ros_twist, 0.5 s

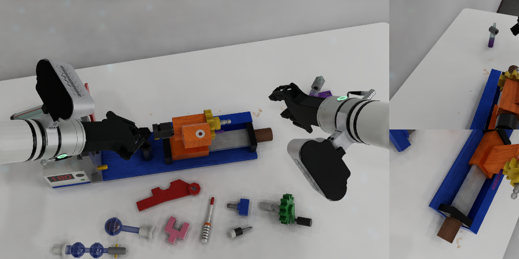R 469 -155 126, 61 25 -75, 58 50 64, 33. L 459 91 105, 26 -71 -66, -92 -39 6, 0. Camera 110 55 785, 45 -7 -89, -15 -99 0

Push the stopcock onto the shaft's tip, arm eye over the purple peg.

right_twist: {linear: {x: 0.035, y: -0.071, z: 0.005}, angular: {x: -0.71, y: 0.07, z: -0.05}}
right_gripper: {position: 0.033}
left_twist: {linear: {x: 0.000, y: 0.000, z: 0.000}, angular: {x: 0.00, y: 0.00, z: 0.00}}
left_gripper: {position: 0.000}
